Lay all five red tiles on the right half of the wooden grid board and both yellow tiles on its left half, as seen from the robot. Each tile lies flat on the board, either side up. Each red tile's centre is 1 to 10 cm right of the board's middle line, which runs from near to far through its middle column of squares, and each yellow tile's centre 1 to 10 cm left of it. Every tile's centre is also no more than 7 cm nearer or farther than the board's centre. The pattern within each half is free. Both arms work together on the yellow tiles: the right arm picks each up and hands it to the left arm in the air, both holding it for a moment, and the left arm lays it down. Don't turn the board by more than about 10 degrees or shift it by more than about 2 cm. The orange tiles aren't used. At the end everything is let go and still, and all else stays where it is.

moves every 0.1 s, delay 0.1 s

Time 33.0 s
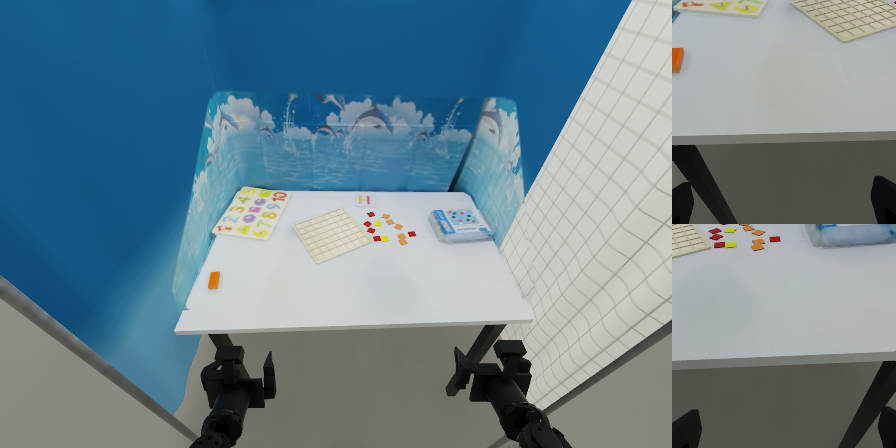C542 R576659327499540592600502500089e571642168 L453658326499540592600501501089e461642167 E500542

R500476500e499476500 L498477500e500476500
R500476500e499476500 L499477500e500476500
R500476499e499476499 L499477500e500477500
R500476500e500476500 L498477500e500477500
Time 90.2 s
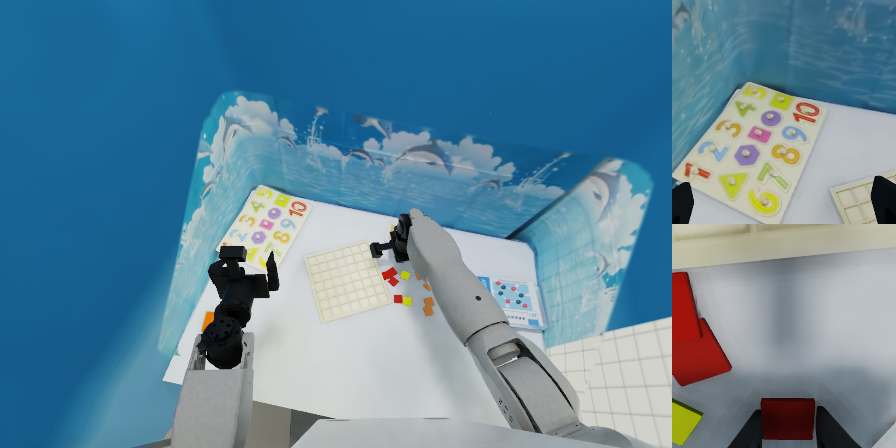C560 R550728349502600498481502598027e573644248 L450656322498540591600501502089e459640163 E500560

R500499498
R500499498
R500499498 L500498500
L500498500
L501498500
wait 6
L500498500
hold
L500498500
L500498500
hold
L500498500
L500498500
hold
L500498500
L500498500
L500498501
L500498500
R500498500500500500493 L500498500
R500498500500500500493 L500498500
R500498501500500500495
R500498501 L500498500
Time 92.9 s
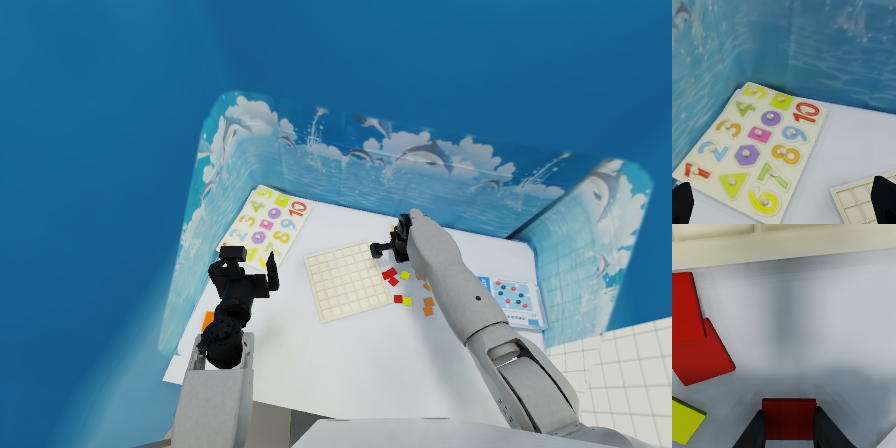C560 R550728348502600498481503598024e572644248 L450656322498540591600501502089e459640163 E500560

R500498502 L500498500
R500498501 L500498500
R500498501500500500507 L500498500
R500498501 L500498500
R501498501 L500498500
R501498501 L500498500
R501498501 L500498500
R500498501 L500498500
R500498501 L500498500
R500498501
R501498501
R501498501
R501498501
R500498501
R500498501
R501498501
R501498501 L500498500
R501498501
R500498501
R500498501
R501498501 L500498500
R501498501
R501498501
R500498501
R500498501 L500498501
R500498501
R501498501 L500498500
R501496501 L500498500
R501494501 L500498500
R500491502 L500498500
R500489502 L500498500
R491487504 L500498500
R483486505 L500498500
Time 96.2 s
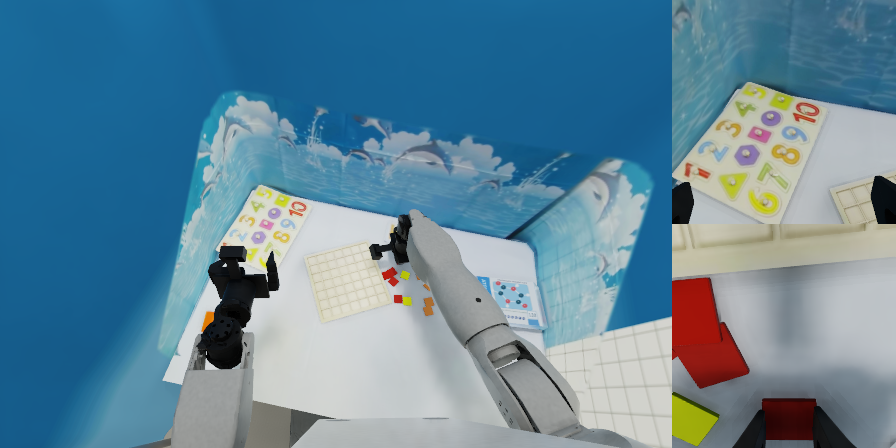C560 R549728347502600496481504598024e572644247 L450656322498540591600501502089e459640163 E500560

R474486507502498500500 L500498500
R467487507502497501500 L500498500
R465488507 L500498500
R467489507501499501500 L500498500
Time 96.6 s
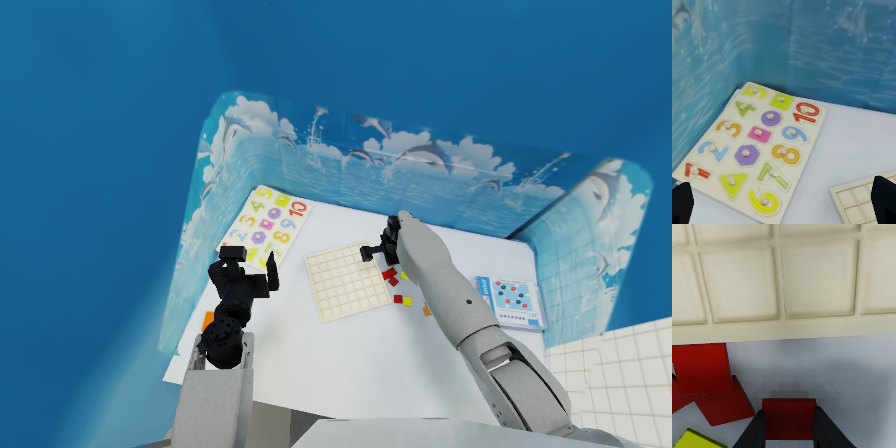C560 R541727345502600496479504598024e569645247 L450656322498540591600501502089e459640163 E500560

R469490507501498500500 L500498500
R469490508
R468490509502498500500
R467491508 L500498500
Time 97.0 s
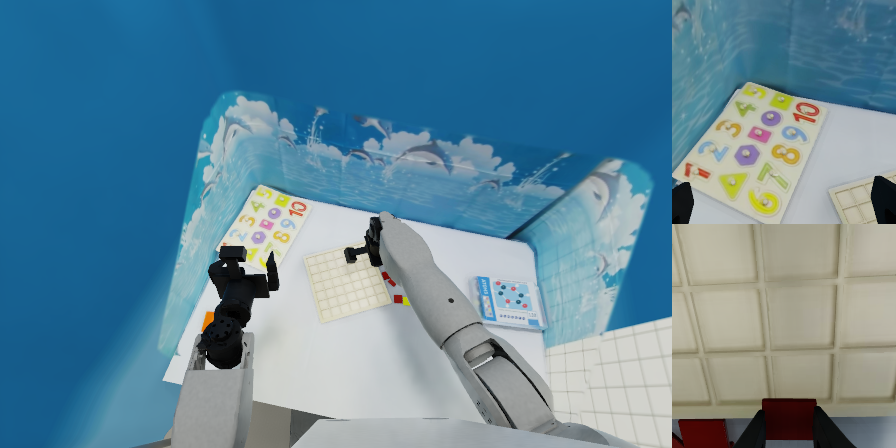C560 R529726344502600496476505597024e563644248 L450656322498540591600501502089e459640163 E500560

R467491508502498501500
R468492509 L500498500
R470493509502498501500e490491513 L500498500
R470495508e491491514
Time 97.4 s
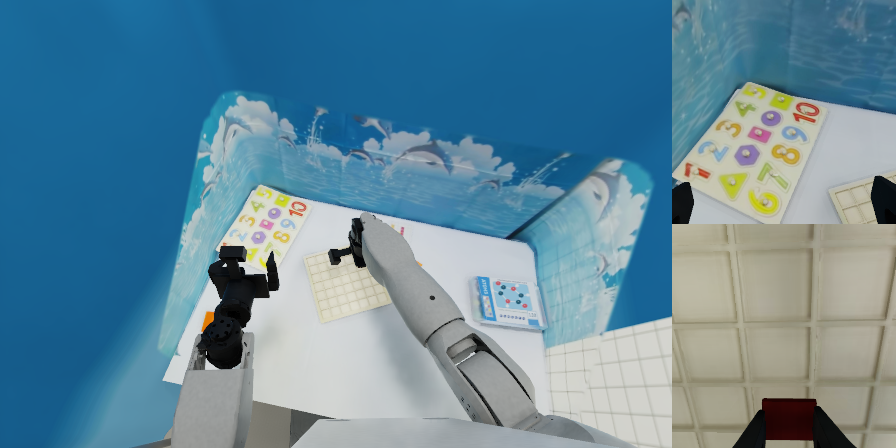C560 R517727344502600496474504596024e556643250 L450656322498540591600501502089e459640163 E500560

R478496507501498500500 L500498500
R487496509
R492495508 L500498500
R496494507
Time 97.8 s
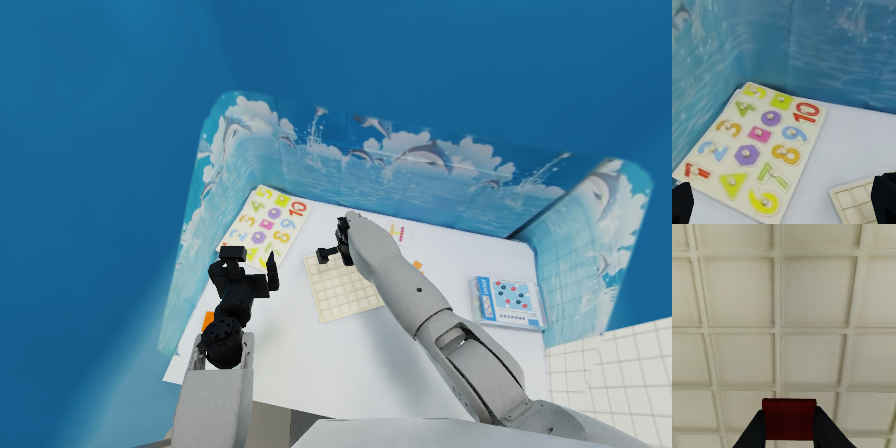C560 R509727346502600497471504596024e553641254 L450656322498540591600501502089e459640163 E500560

R499494506 L500498500
R500494506 L500498500
R500494506 L500498500
R500494505
R499495504 L500498500
R499496503
R499497502
R500498501 L500498500
R500498500 L500498500
R500498500
R500498500
R500498500 L500498500
L500498500
R500498500
R500498500
R500498500
R500498500
R500498500 L500498500
R500498500 L500498500
R500498500 L500498500
R500498500
R500498500
R500498500
R500496500500500500516
R500495500500500500516 L500498500
